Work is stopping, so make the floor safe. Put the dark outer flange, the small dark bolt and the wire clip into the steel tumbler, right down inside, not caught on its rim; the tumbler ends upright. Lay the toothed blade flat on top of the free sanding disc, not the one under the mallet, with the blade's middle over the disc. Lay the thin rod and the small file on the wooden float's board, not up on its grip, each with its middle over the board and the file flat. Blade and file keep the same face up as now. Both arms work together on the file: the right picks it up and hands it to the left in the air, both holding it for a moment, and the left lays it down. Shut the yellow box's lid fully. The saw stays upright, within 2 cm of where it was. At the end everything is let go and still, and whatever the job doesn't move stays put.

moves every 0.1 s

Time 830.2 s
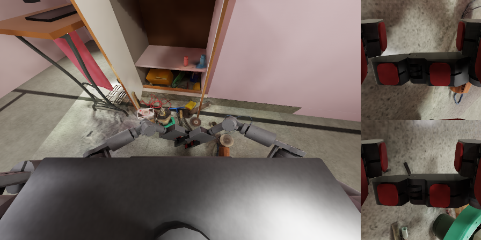C557 R494710320433574493426433498106e612611278 L515709334568573507573432496106e391621278 E500558

B515493500
B517491500
B517491500
B517491500
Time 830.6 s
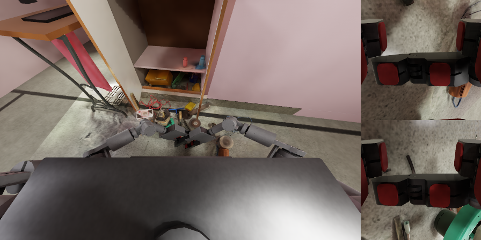C558 R502711321434574492426433497106e621612281 L523711336568573508573432497106e400622278 E500558

B517491500
B517491500
B518491500
B518491500
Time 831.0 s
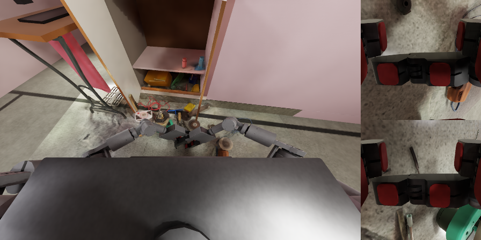C557 R502712320434574493426433498106e621613278 L523712334568573507573432496106e400623277 E500558

B518491500
B518491500
B517491500
B517491500
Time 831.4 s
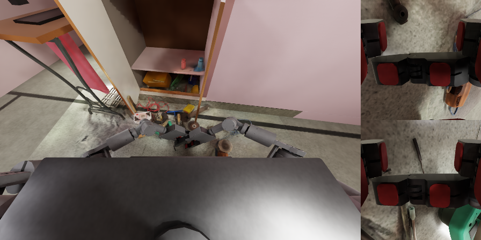C557 R502710323434574492426433497106e621611284 L523709338568573508573432497106e400620279 E500558

B517490500
B517490500
B518490500
B518491500
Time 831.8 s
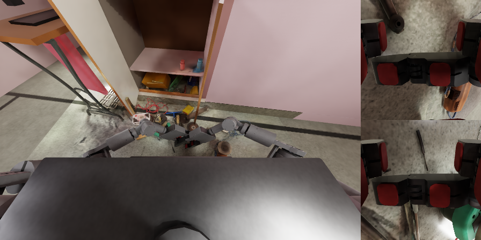C557 R504708325434574493426433498106e622610284 L525708339568573507573432497106e401619282 E500558

B518491500
B517491500
B517491500
B517491500
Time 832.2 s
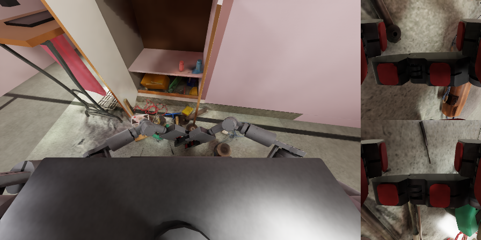C557 R501711322434574493426433498106e620613281 L522711336568573507573432497106e399622278 E500558

B517491500
B513493500
B509495500
B505497500
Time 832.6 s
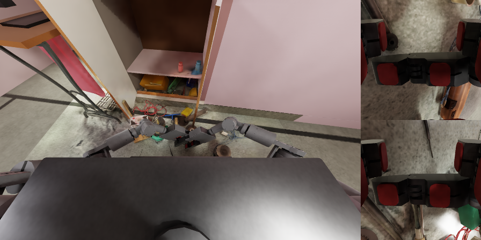C558 R505711318434574493426433498106e624613277 L526711332568573507573432496106e403622276 E500558

hold
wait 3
B502494500
B503490500
B503485500
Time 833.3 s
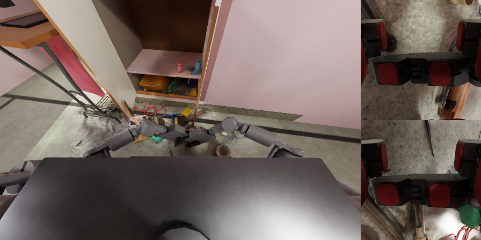C558 R501712318434574492426433497106e620614278 L522712332568573508573432497106e399623274 E500558

B503482500
B503481500
B503481500
B504481500
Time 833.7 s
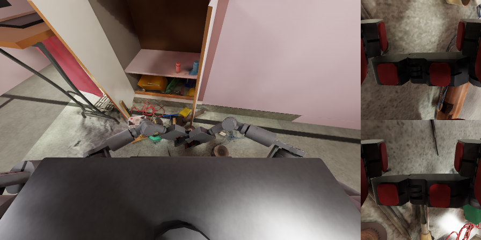C557 R502714318434574493426433498106e621615278 L523713332568573507573432497106e400624275 E500558

B504481500
B504481500
B503486500
B502491501
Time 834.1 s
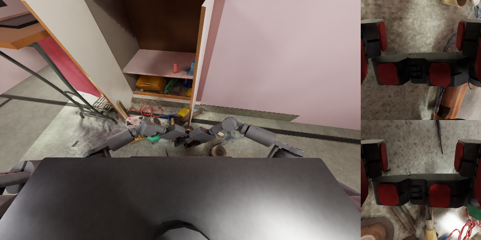C558 R506712318434574492426433497106e625614278 L527712332568573508573432497106e404623274 E500558

B502495501
hold
hold
R500502501 L500503499
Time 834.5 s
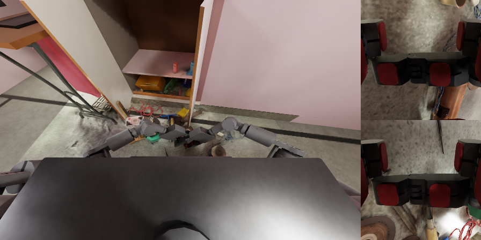C558 R506712318434574492426433497106e625614278 L527712332568573508573432497106e404623274 E500558

R500504502 L500505499
R500504502 L500505499
R500504501 L501504499
R500502499 L500503500
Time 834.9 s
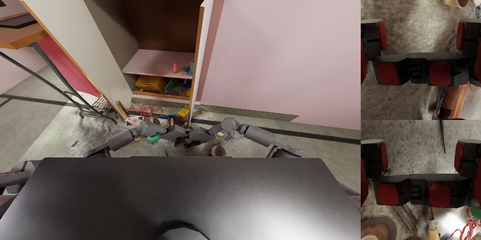C558 R506714318434574492426433497106e624614278 L527713332568573508573432497106e405623274 E500558

R500500498 L500501502
R500499498 L501499503
R500499497 L500499503
R501498497 L500498503
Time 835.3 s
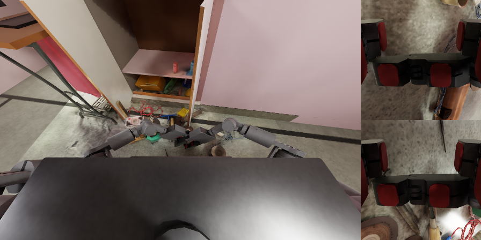C558 R506714318434574493425433498106e625614277 L527713333568573507573432496106e405622275 E500558

R501497497 L500498503
R500495496 L500495504
R500493496 L500493504
R500487488 L500488504
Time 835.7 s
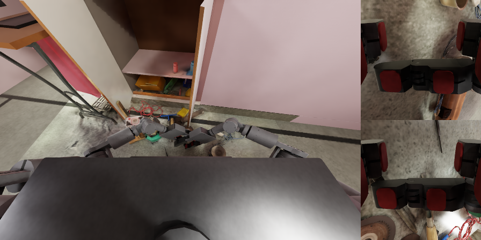C558 R506710317433574494426433499106e627614276 L527711334568573507573432496106e405622276 E500558

R501483479 L500483503
R502490486 L500489502
R502499497 L499498501
L500500500
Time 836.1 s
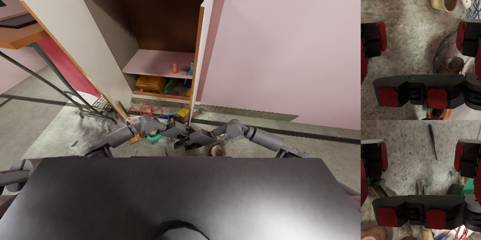C558 R506707312433574493426433499106e631614274 L528707335569572507573431496106e404621277 E500558

hold
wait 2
L497495503e497498503
L488482508e485495506
L478467512501498499500e471492509
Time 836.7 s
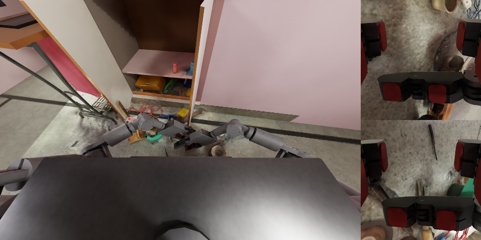C558 R501705312433574494426433499106e626613274 L519700337568573507573432496106e395617280 E500558

L471454511501498498500e458488511
L465447504e451482512
L463444493500500499500e449477511
L465447482499501499500e450475507
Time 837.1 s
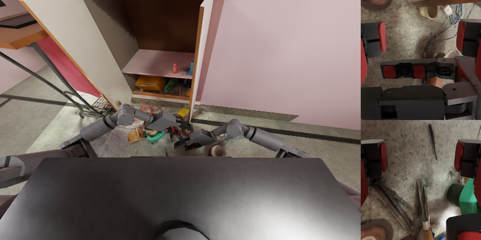C558 R501705312433574494426433499106e625613274 L506677337570570508571430496106e376610284 E500558

L468456476499502501500e458475505
L476467475e469479503
L483482483499501501500e480486501
L493494493e493494501
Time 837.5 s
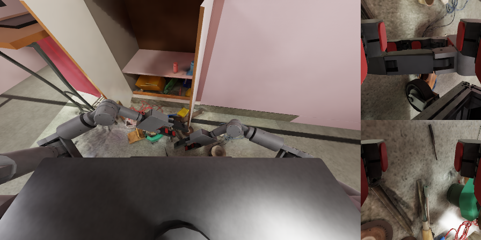C558 R501705312433574494426433499106e625613274 L497666328570571506572430496106e364603285 E500558

L499499498
hold
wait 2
L497502499e497499499
L489509493499502500500e490498495
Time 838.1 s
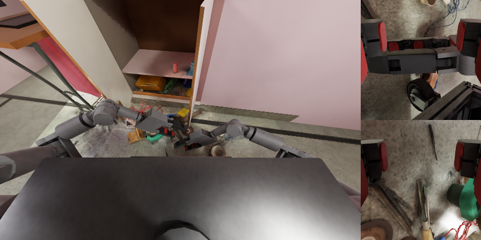C558 R501705312433574494426433499106e625613274 L495666328570572505572430496106e362602284 E500558

L478518487498503500500e481496489
L469524480497504500500e472494483
L461525478497504499500e467490479
L453527476497503499500e461485475
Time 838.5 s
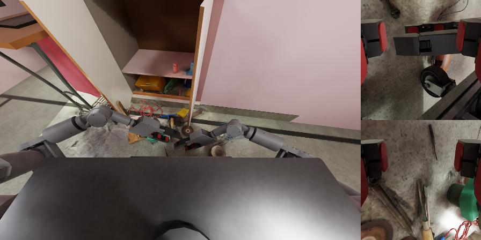C558 R501705312433574494426433499106e625613274 L481676319570571499571430494106e351598277 E500558

L451524478497501498500e461480474
L445522482e462475473
L445518487500499500500e465471474
L445515492501498500500e469468476
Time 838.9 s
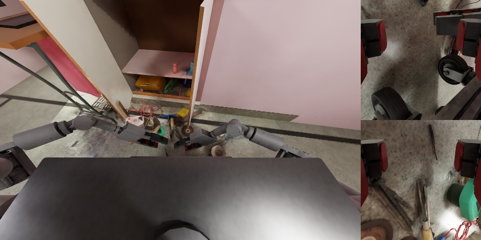C558 R501705312433574494426433499106e625613274 L461684313571570497570429494106e337590268 E500558

L448512495502497501500e474468479
L450510500503496502500e478468482
L457508502503497503500e484472487
L468505502502498502500e490479491
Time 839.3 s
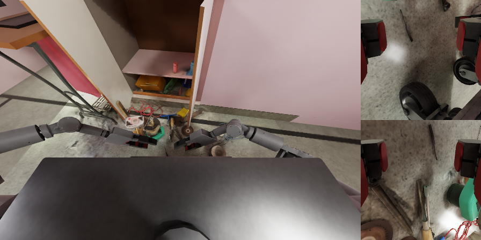C558 R501705312433574494426433499106e625613274 L440689313569572504572431495106e327577260 E500558

L482502502502499501500e494488495
L493501501e498495497
hold
hold
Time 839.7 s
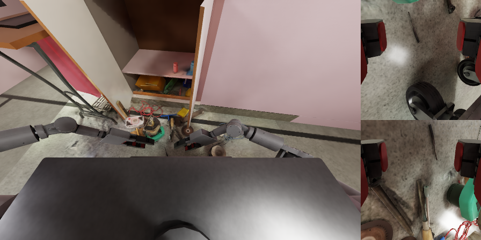C558 R501705312433574494426433499106e625613274 L435690314568573506573432495106e326574259 E500558

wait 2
B500504500
B500509500
B499514500
B499518499
B498519500
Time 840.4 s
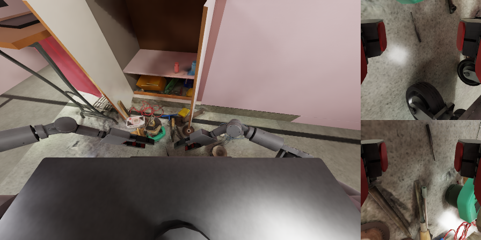C558 R505707312433574493426433499106e630614274 L439691313568573506573432495106e331575258 E500558

B498519500
B497519500
B497519500
B497519500
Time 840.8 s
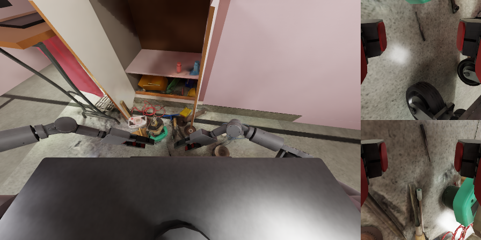C557 R501708312433574494426433499106e626616274 L435693314568573505573432494106e326577259 E500558

B497519500
B497519500
B497519500
B497519500
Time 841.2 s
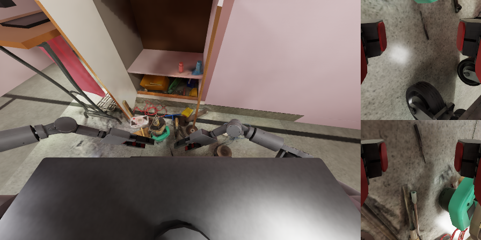C558 R499708313433574494426433499106e624616275 L434692314568573505573432495106e325576260 E500558

B497519500
B497519500
B497519500
B497520500
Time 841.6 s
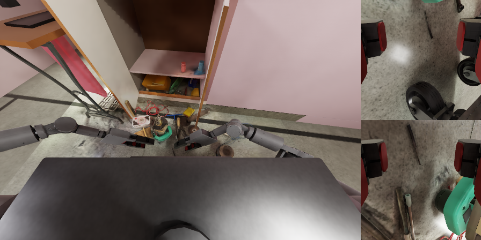C557 R502705316433574493426433498106e627613279 L436690317568573506573432495106e328573262 E500558

B497519500
B497520500
B497519500
B497519500
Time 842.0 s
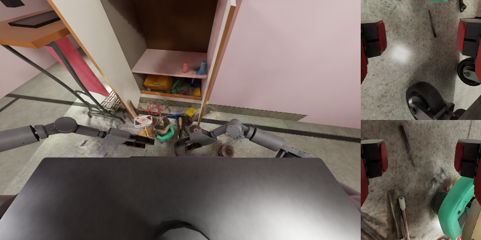C557 R498705315433574493426433499106e623612277 L432689316568573506573432495106e323573261 E500558

B497519500
B497519500
B497519500
B497519500
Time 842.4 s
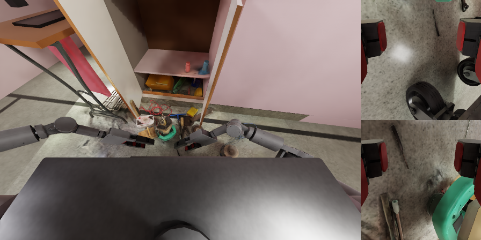C558 R501707315433574494426433499106e626615276 L435692316568573505573432494106e326576262 E500558

B497519500
B497515500
B498510500
B499505500
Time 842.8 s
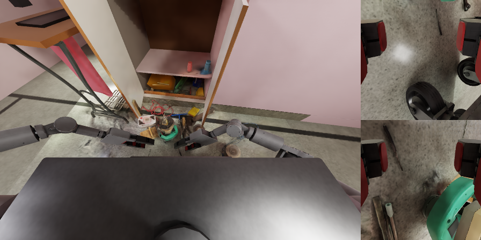C557 R504706315433574494426433499106e629613277 L438690317568573505573432494106e329574263 E500558

hold
hold
hold
R504504500501498497500e496499504
R516515502504492489500e486498511
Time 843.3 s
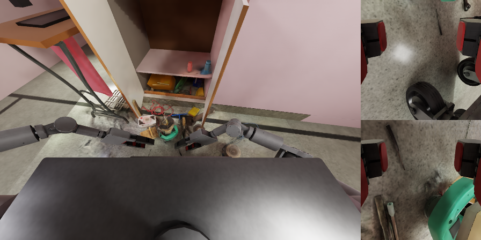C558 R502710310437577493423436496106e622615272 L434692311568573505573432494106e324576257 E500558

R533524508507486481500e474496518
R548524518510484476500e468493521
R555516526510486475500e468491520
R552506529509489477500e470490518
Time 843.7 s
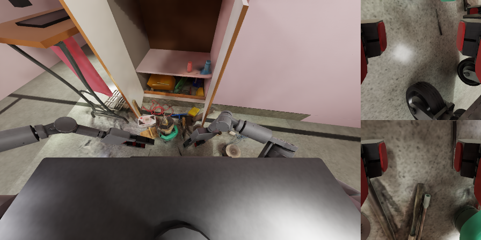C558 R522718318468594494410467473106e611612280 L434692311568573505573432494106e324576257 E500558

R535500520505493485500e480493511
R513499509502497494500e491497505
R502499502
hold
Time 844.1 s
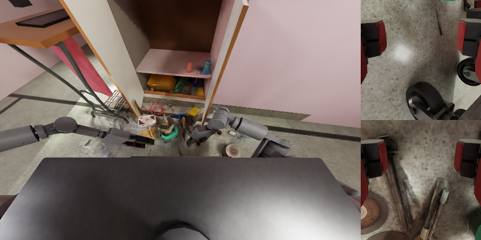C558 R528718322477597496408477467106e606611282 L434692311568573505573432494106e324576257 E500558

hold
hold
R508505502502499496500e494502498
R525513509505496487500e479506496
R536514514507494481500e466507494
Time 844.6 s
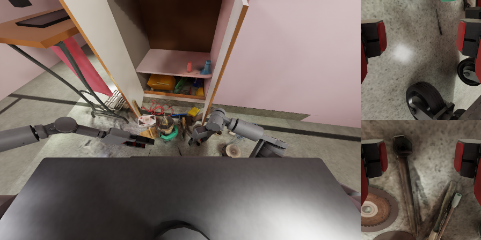C558 R535721324489599500407490464106e601612282 L434692311568573505573432494106e324576257 E500558

R530507512506495485500e473505494
R512502505503498493500e487502497
R502500501
hold
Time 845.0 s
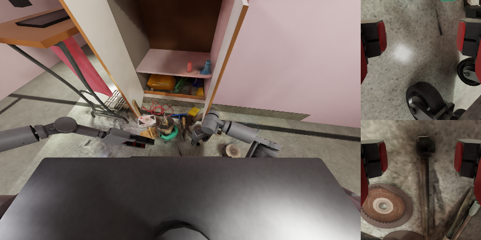C558 R540722326499600504408501460106e595613280 L434692311568573505573432494106e324576257 E500558

hold
hold
R499503500
R498506500
R498506500500499500500
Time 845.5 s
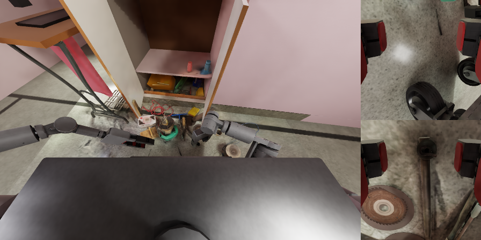C558 R540723326500600504408501461106e595613280 L434692311568573505573432494106e324576257 E500558

R498506499
R499505499500499501500
R499505500
R499505500499499500500
